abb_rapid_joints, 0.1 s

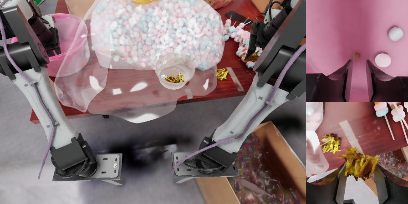R joints -33 112 100 -60 -6 -17, 352 -407 124, 31 -8 -95, -26 -96 -1, 47. L joints 25 138 121 -54 5 13, 468 396 30, 31 6 -95, 19 -98 1, 24. Camera -86 -12 564, 50 -2 -87, -3 -100 1
T_ROB_R: MoveAbsJ [-32.8,112.2,100.3,-60.4,-6.1,-16.6], vmax, fine, tool0;
T_ROB_R: g_MoveTo 46.9;
T_ROB_L: MoveAbsJ [24.6,138.3,120.8,-54.5,4.7,12.7], vmax, fine, tool0;
T_ROB_L: g_MoveTo 24.2;

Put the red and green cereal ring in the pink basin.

T_ROB_R: g_MoveTo 43.5;
T_ROB_L: MoveAbsJ [23.6,127.0,121.8,-59.6,4.2,11.9], vmax, fine, tool0;
T_ROB_L: g_MoveTo 25.1;
